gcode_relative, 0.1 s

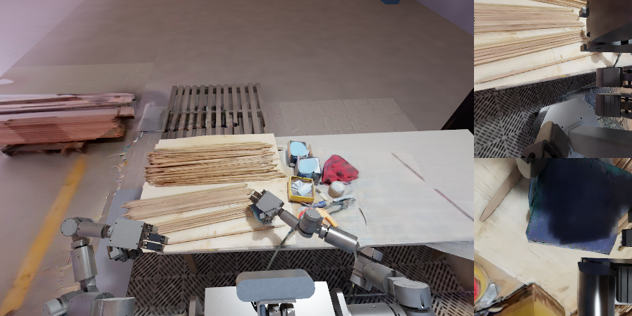R 568 -91 73, 13 -13 -98, -97 -20 -11, 108, tips -58 -35 150, -98 -162 147, -68 -174 144, -6 -89 62. L 301 400 294, 2 -9 -100, 26 -96 9, 45, tips -57 82 129, -63 133 123, -41 159 128, -11 105 33. Camera -105 78 1239, 67 -3 -74, -5 -100 -1

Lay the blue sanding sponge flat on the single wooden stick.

T1 G91 G1 X-12.0 Y21.1 Z0.0 A-0.3 B-0.4 C1.3 S92.9
T2 G91 G1 X0.0 Y0.0 Z0.0 A0.0 B0.0 C0.0 S48.6
